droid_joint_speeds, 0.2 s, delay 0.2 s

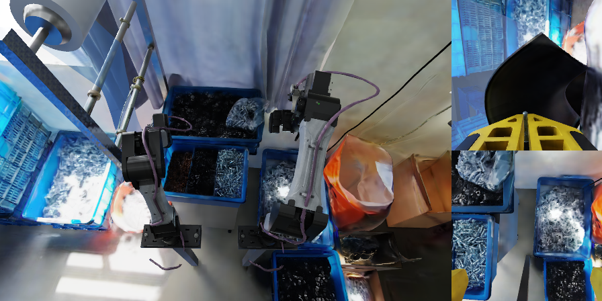R joints -14 78 97 -83 -6 -11, 276 -219 299, 45 1 -89, -2 -100 -2, 94. L joints 8 106 51 -10 -41 22, 346 333 27, 22 70 -68, 2 -70 -71, 3. Camera -172 -11 926, 50 -1 -87, 1 -100 1

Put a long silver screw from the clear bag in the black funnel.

[0.00, 0.00, 0.00, 0.00, 0.00, 0.00, 0.00, 0.00, 0.01, 0.00, 0.01, 0.01, 0.00, 0.82]
